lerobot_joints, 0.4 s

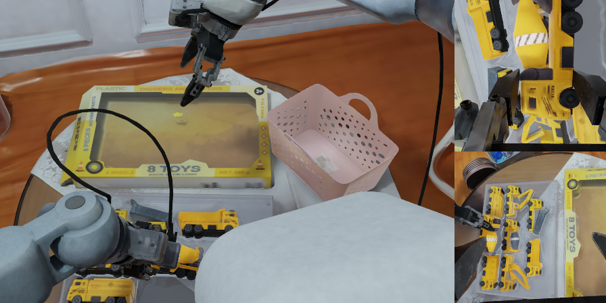R joints -107 -74 61 65 98 -26 -66, 584 -37 400, 4 51 -86, 96 -25 -10, 100. L joints -23 -37 67 -117 -6 30 53, 430 68 138, 25 -32 -91, -80 46 -38, 47. Camera -49 97 1043, 58 -20 -79, -32 -95 0
{"right_j1.pos": -106.9, "right_j2.pos": -74.1, "right_j3.pos": 61.0, "right_j4.pos": 65.2, "right_j5.pos": 97.9, "right_j6.pos": -25.6, "right_j7.pos": -66.3, "right_grip.pos": 99, "left_j1.pos": -22.7, "left_j2.pos": -36.8, "left_j3.pos": 67.3, "left_j4.pos": -117.3, "left_j5.pos": -6.0, "left_j6.pos": 29.9, "left_j7.pos": 53.1, "left_grip.pos": 47}

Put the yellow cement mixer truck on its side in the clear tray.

{"right_j1.pos": -106.9, "right_j2.pos": -74.2, "right_j3.pos": 60.8, "right_j4.pos": 65.2, "right_j5.pos": 98.3, "right_j6.pos": -25.4, "right_j7.pos": -66.3, "right_grip.pos": 100, "left_j1.pos": -21.4, "left_j2.pos": -39.7, "left_j3.pos": 66.9, "left_j4.pos": -109.8, "left_j5.pos": -13.2, "left_j6.pos": 29.6, "left_j7.pos": 58.8, "left_grip.pos": 3}
